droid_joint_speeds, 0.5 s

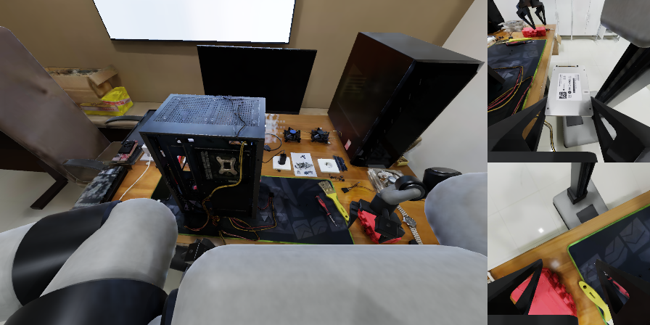R joints -1 86 -18 -106 -18 -57 -71, 289 -331 77, -36 21 -91, 52 86 0, 89. L joints 17 93 -37 -121 10 -40 -37, 188 132 70, -12 -90 -41, -99 14 0, 69. Torso joints 658. Base. Camera 62 61 634, 70 0 -72, 0 -100 0

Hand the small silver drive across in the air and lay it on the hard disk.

[0.00, 0.00, 0.00, 0.00, 0.00, 0.00, 0.00, 0.00, 0.00, 0.00, 0.00, 0.00, 0.00, 0.00, 0.00, 0.36, 0.000, 0.044, 0.024, -0.050]
